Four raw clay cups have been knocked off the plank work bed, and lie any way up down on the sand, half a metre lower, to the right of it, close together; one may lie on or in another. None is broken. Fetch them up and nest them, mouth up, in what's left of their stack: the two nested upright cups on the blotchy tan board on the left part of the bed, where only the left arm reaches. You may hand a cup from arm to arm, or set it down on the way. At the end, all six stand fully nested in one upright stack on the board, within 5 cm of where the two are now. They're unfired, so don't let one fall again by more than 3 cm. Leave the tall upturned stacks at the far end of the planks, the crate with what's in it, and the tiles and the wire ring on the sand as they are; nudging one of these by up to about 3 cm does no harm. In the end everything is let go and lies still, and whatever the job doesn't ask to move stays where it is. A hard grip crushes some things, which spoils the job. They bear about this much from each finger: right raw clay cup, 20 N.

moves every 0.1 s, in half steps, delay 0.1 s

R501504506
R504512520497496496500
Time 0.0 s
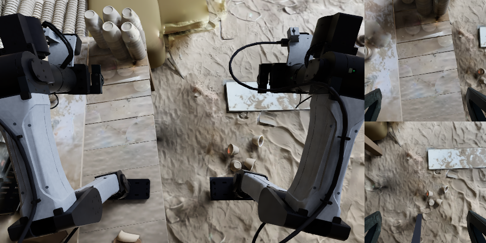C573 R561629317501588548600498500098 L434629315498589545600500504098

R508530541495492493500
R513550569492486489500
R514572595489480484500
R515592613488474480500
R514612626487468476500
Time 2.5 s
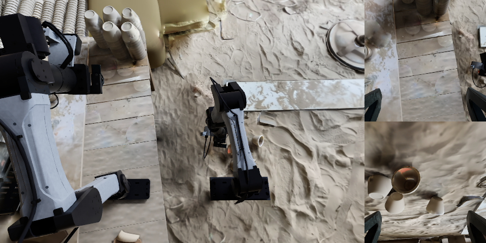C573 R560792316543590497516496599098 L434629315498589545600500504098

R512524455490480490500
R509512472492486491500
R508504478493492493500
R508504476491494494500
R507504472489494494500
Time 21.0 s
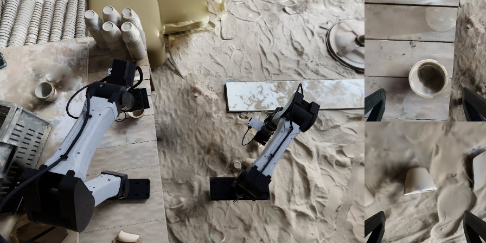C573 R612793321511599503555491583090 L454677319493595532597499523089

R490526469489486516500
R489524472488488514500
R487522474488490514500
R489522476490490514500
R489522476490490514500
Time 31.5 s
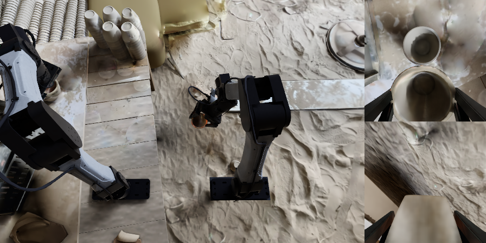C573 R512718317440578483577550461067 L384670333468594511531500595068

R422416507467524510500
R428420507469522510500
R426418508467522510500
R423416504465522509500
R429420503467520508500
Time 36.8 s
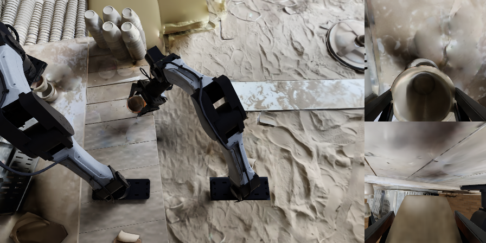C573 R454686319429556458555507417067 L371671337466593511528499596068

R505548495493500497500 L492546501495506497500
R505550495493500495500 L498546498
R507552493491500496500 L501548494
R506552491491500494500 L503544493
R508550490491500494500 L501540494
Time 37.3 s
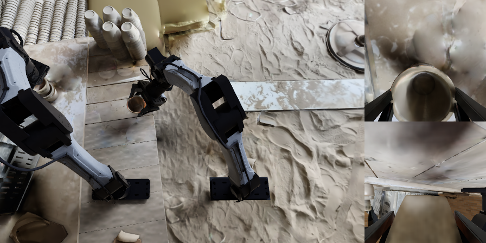C573 R453688319428556459555509417067 L370676338466594510530500595068

R508548490491500496500 L501538494
R508552490491500496500 L501538494
R508554490491500494500 L500540492
R506552491491500494500 L501534494
R508548490491500496500 L502528491
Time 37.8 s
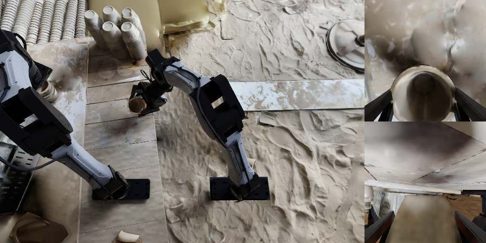C573 R453690319428556459555508417067 L369680338466593511530500595068

R508542490491500496500 L503524493
R508542490491500496500 L502522491
R508538490491500496500 L502522491
R508538490491500494500 L502522491
R508534490491500496500 L503516493
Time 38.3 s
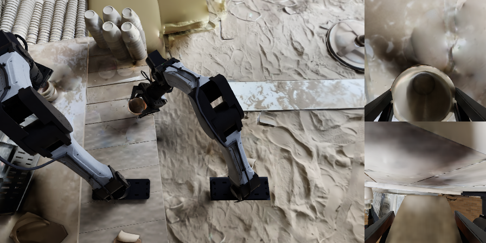C573 R453692319428556458555508417067 L369682338466594510530500595068

R505522495495500497500 L503510495
R504508499 L504506497
L502502498
R498496502
R500496502
R500496502
R500496502
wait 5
R500498500500500500528 L502502498500498500526
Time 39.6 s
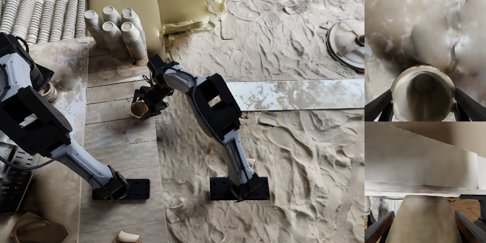C573 R454696318430556456555504416067 L369683337467594510531501595068

R500498500500500500528 L502502498500498500526
R500498502500500500516 L500498500500498500515
L498494502
L498492502
L498492502
R510484508 L500478502
R521470516 L502462502
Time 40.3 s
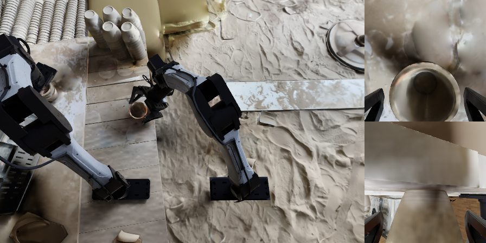C573 R454696318429556456555504417094 L370684337468594509531502595092

R541454523504498499500 L512444500502500502500
R558442528506496499500 L522432496502502502500
R576464514518490499500 L543438490502506502500
R585484498528484499500 L557438487504510501500
R588512483538480499500 L571444491505514503500
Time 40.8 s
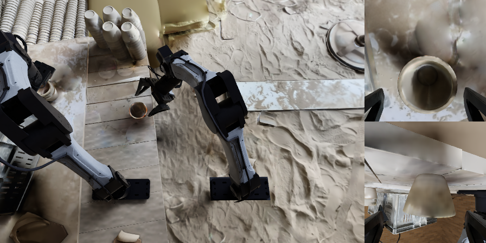C573 R462690324429556458555509417094 L372679336469595508532502595092

R587534477544476496500 L579460487502518502500
R581550479548474495495 L577478487502518500495
R575558486552472494495 L575484486502518500495
R571560491554470496495 L571484489504520501495
R570560495556470495495 L570482493507522503500
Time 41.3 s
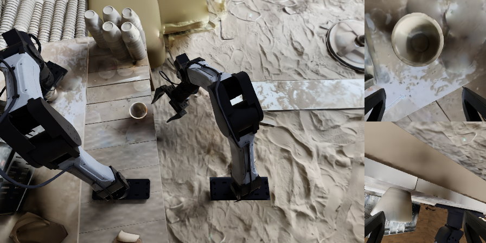C573 R478697318434564462565524428089 L386675332471595510540503592088

R571560497556470494495 L571482497507524503500
R571560497556470494495 L569484497507524503500
R569560497553468492500 L569486497507524503500
R569560499553468490500 L568488495507524503500
R569562499551468488500 L568488495507526503500
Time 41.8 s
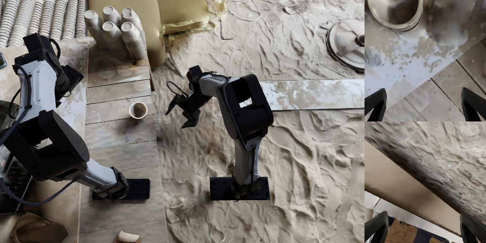C573 R491709314440574469575539448083 L399675329473595514551503586087

R571562499551466488500 L569488497507526503500
R571560501548466487500 L570488495507528503500
R573560500548466487500 L570490495506528501500
R571560501546466485500 L570490493506528501500
R573562498546464483500 L568492493506528501500
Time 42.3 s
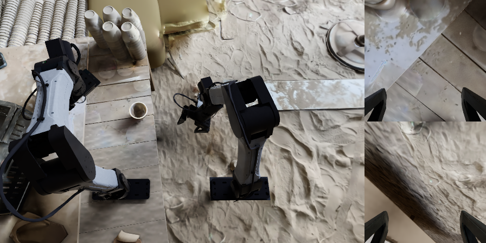C573 R504721310448582477584545471083 L413675327475595518564502577087

R573562500543464482500 L570494493506530501500
R573564498541464482500 L570494493506530501500
R575568496537464479500 L570494493506530501500
R578574491532464478500 L570494493506530501500
R579578487530464476500 L570494491506532501500
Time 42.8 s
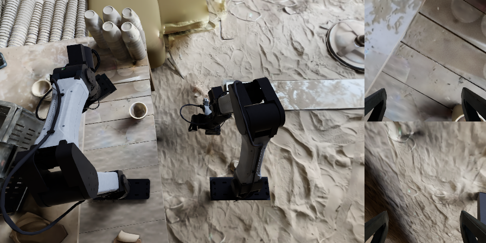C573 R517732308457589488590543498083 L426676325479595522576502565087

R579576485528464476500 L570494491506532501500
R579574485526464475500 L570494491506532499500
R577572487526464475500 L570496491506532499500
R579572485523464473500 L570496491506532499500
R578570483521464472500 L569498489506534499500
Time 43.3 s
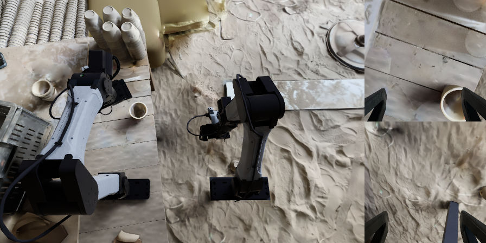C573 R530745305468594494592533520083 L439677322484595526587501549087

R580570483519464472500 L568496491506532499500
R581568485517464472500 L563496490504532499500
R582570482515464471500 L556496494504528499500
R582568480512464469500 L548496493504524499500
R579566479511464470500 L541496492506520499500
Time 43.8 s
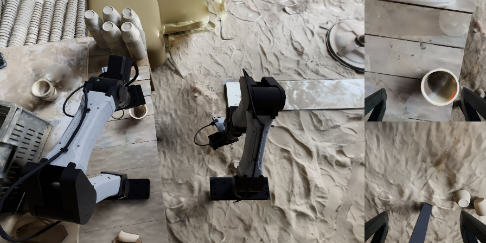C573 R543758302480598498590519539083 L451677320489595528595501532087

R579566479509464470500 L535496493506518499500
R582566480507464470500 L529494494506516499500
R580564481504464469500 L526494497506514499500
R581562479500466469500 L520494498506512499500
R581562475496466470500 L514494497506510499500
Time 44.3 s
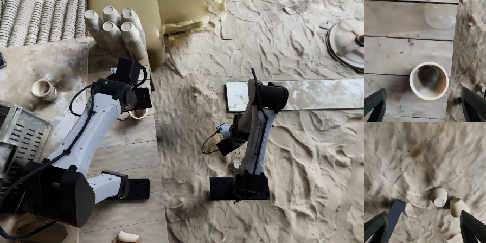C573 R557771300493600501583505556083 L456678319491595529597501525087

R580562469492466471500 L510494498506508499500
R579562465489466472500 L508492499506506499500
R576560461487466472500 L508492499506506497500
R574560462485466472500 L508492499506506497500
R573558458481466473500 L506494501504504499500
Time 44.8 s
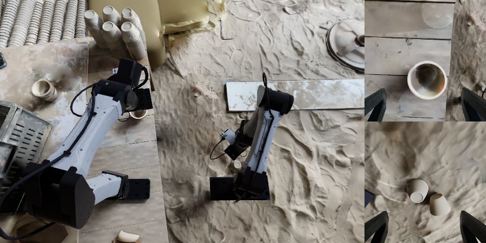C573 R571783298507600500573495569083 L457678319492595530597501523087

R573558456477466476500 L506496501
R569554454476470478500
R549538456478476482500
R538530454477478484500
R530526452477480488500
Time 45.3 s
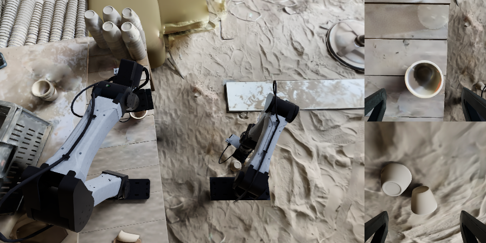C573 R584794296518598496561492579083 L458677319493595532598500521087

R528528456478482490500
R523524451478486490500
R517520450478488492500
R509516451478490494500
R508516454478492494500
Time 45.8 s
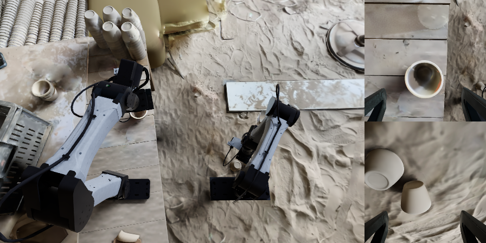C573 R590799295524597494553493584083 L458677319493595532598500521087

R508514454478494494500
R507514452481494495500
R505514450481494495500
R499510451481496497500
R495506454483498497500
